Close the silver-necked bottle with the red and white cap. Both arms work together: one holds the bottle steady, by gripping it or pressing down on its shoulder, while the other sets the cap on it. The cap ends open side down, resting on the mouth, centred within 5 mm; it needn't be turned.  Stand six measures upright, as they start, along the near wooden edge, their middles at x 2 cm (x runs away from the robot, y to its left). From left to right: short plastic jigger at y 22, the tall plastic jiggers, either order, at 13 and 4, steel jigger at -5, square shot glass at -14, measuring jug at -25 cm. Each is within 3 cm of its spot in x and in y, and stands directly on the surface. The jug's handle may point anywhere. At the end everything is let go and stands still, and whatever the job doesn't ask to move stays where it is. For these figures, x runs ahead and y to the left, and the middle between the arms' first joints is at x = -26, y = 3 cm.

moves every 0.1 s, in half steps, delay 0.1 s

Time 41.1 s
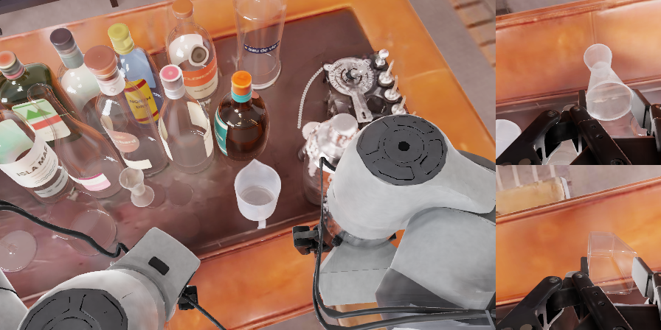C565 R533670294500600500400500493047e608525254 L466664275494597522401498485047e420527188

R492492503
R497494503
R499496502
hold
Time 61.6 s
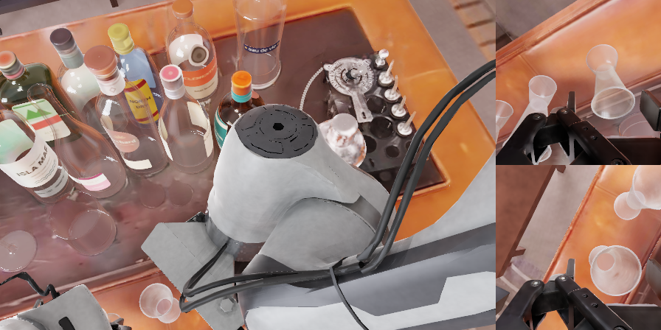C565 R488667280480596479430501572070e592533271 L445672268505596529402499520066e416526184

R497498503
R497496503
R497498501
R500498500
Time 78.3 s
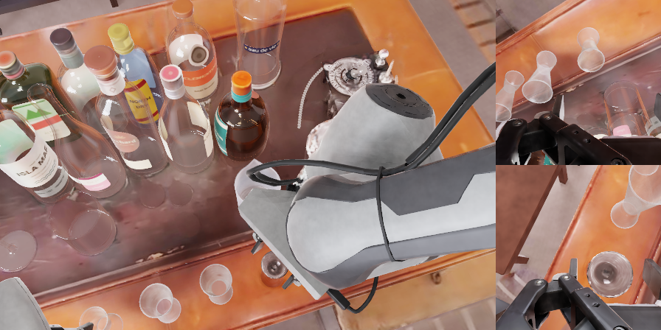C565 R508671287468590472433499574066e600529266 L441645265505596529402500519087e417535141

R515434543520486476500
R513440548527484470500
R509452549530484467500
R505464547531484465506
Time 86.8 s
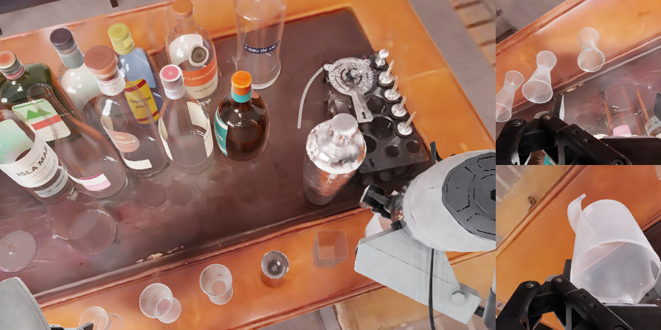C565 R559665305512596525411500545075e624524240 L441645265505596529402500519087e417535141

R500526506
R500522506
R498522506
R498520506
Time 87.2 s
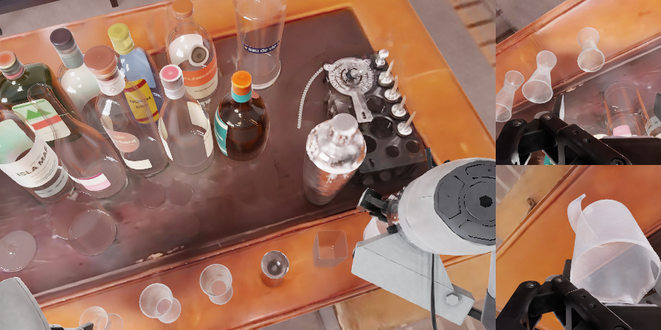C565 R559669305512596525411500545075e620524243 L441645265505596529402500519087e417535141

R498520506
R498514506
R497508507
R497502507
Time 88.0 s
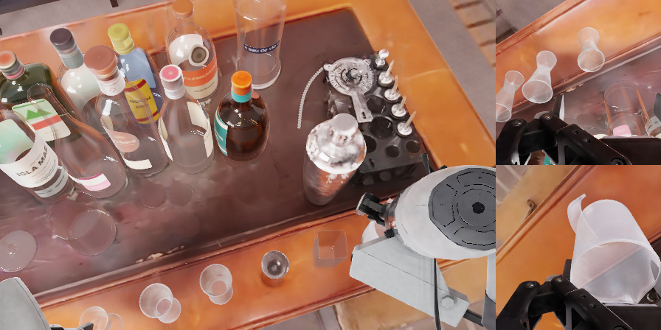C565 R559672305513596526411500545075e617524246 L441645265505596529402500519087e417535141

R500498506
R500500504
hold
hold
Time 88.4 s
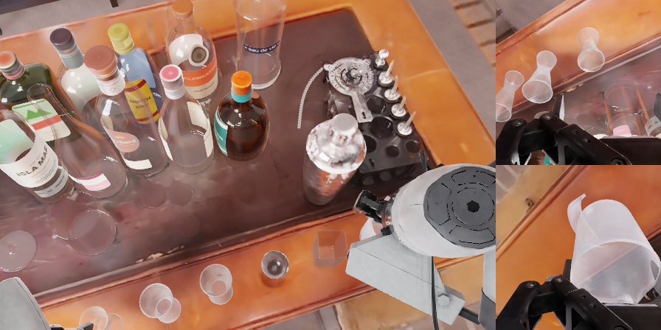C565 R558672306513596526411500546075e616524247 L441645265505596529402500519087e417535141

hold
hold
hold
hold
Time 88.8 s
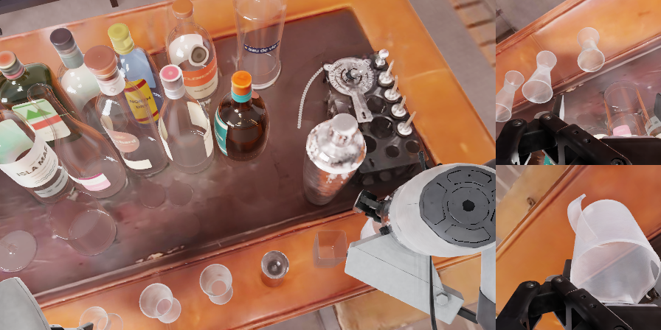C565 R558672306514596526411501546075e616524247 L441645265505596529402500519087e417535141

hold
R501506498
R501514498
R501514498
R501512498
R496508499499500502514
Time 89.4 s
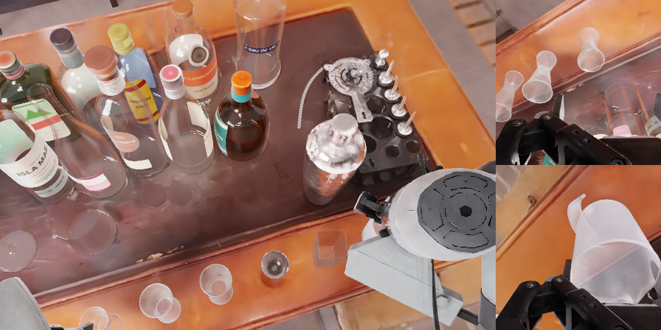C565 R559673306515595526411501546075e616524248 L441644265505596529402500519087e417535141

R496504500499500504512
R494504500499500504512
R496504500499500504506
R494504498
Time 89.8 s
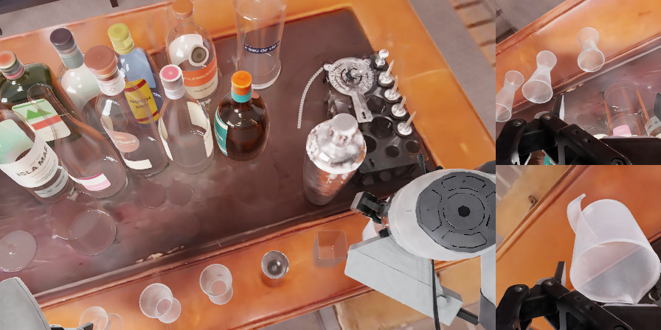C565 R559673306515595526411501546087e615524249 L441644265505596529402500519087e417535141

R496504499
R498502499
R501502498
R501500498
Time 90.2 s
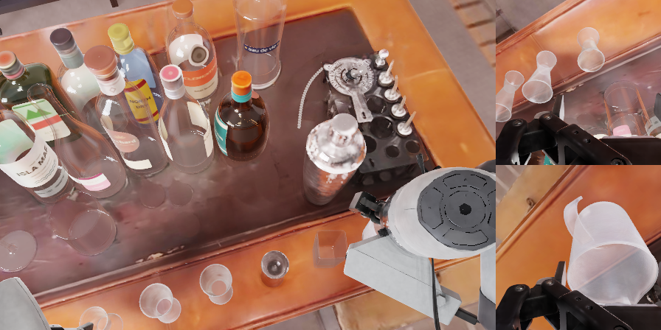C565 R558674306514596526411500546087e615524249 L441644265505596529402500519087e417535141

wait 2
R500478496
R497458490
R497422486
R501390486
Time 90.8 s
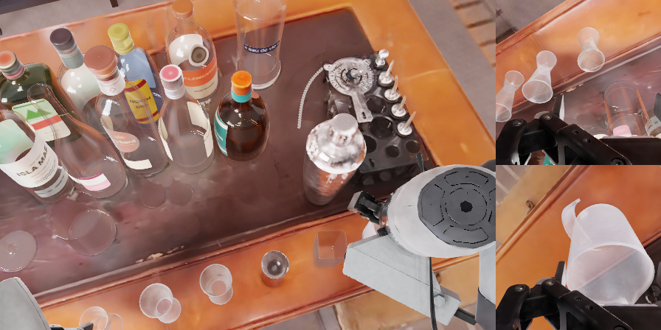C565 R557672305513596524411500547087e618524246 L441644265505596529402500519087e417535141

R507378499
R512380509
R515414506
R513448499
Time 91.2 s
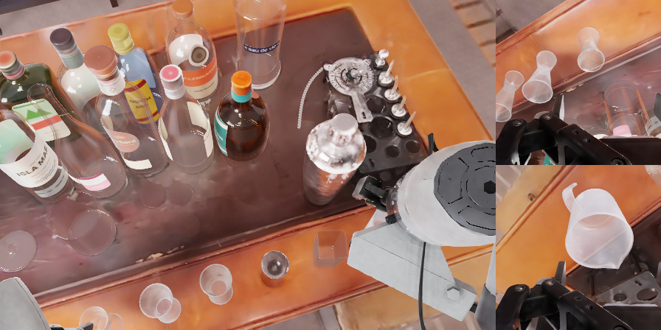C565 R557658306514595527411500546087e626524236 L441644265505596529402500519087e417535141

R511476489
R509490484
R509494484494498498500
R507494483494500498500
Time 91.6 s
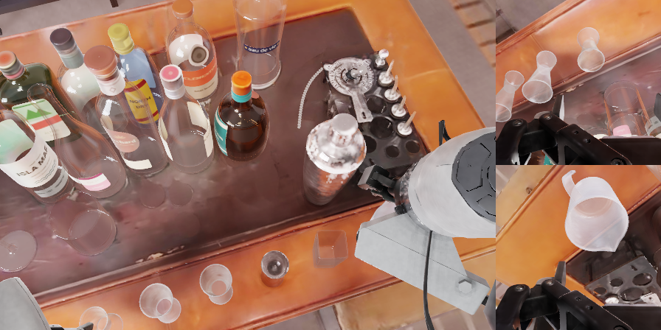C565 R558654307513595528411499546087e630525233 L441644265505596529402500519087e417535141

R505494487
R503492493
R503494497
R503496499
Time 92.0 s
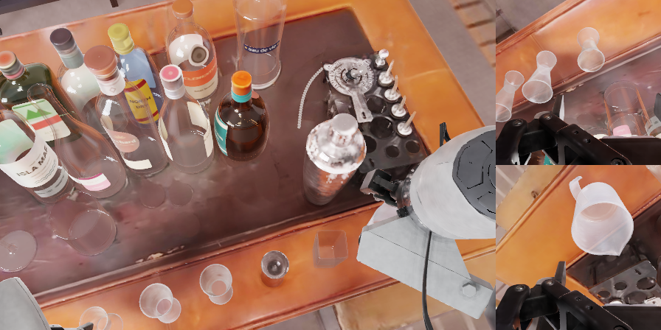C565 R558654306514595526411501546087e631525232 L441644265505596529402500519087e417535141

hold
hold
hold
hold
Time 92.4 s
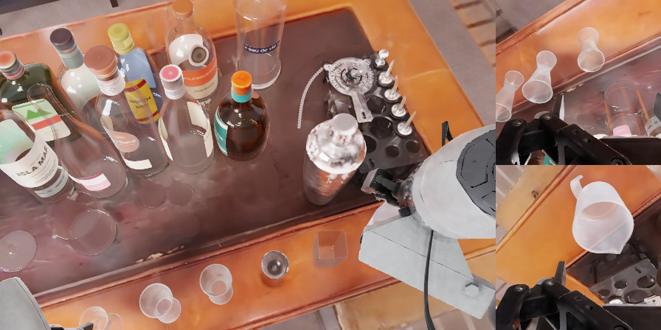C565 R559653305514595526411500546087e632526232 L441644265505596529402500519087e417535141

hold
hold
hold
hold
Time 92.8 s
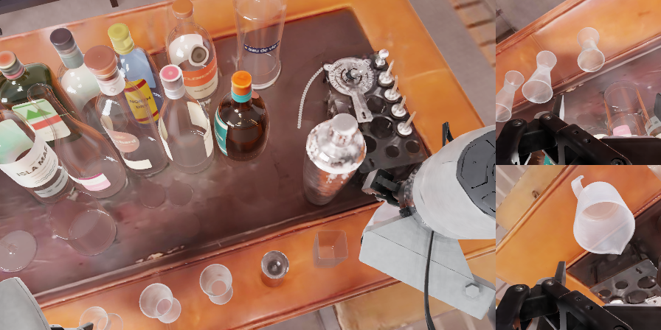C565 R559653305514595526411501546087e632526232 L441644265505596529402500519087e417535141

hold
hold
hold
hold
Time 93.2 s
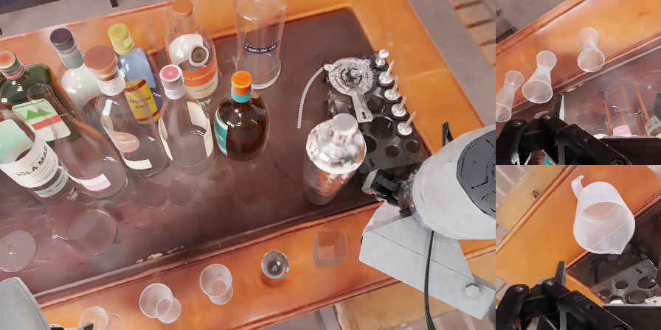C565 R559653305514595526411501546087e632526232 L441644265505596529402500519087e417535141

hold
hold
hold
hold
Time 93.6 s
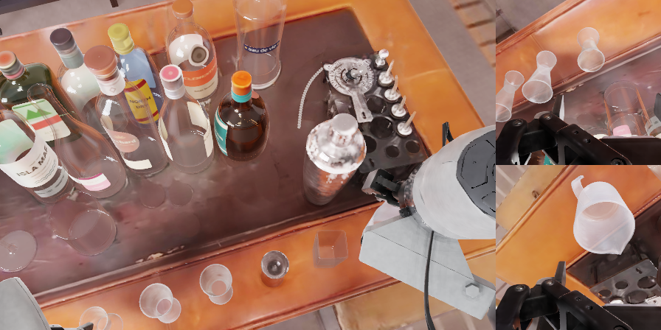C565 R559653305514595526411501546087e632526232 L441644265505596529402500519087e417535141

done
